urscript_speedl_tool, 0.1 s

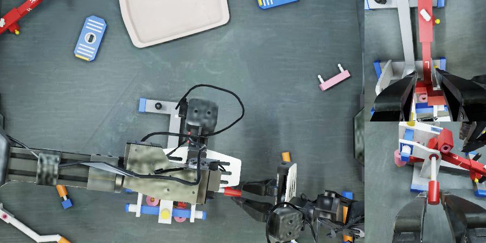R 118 783 -111, -87 47 14, 3 -22 98, 15. L 27 751 -53, 1 100 8, 99 0 -10, 25. Camera 871, 2 100 3, 100 -2 0

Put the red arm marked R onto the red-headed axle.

speedl(in_tool([0.000, 0.000, 0.000, 0.00, 0.00, 0.00]), a=5) # right
rq_move(255) # right
speedl(in_tool([0.088, -0.038, -0.032, -0.04, -0.01, 0.17]), a=5) # left
rq_move(124) # left
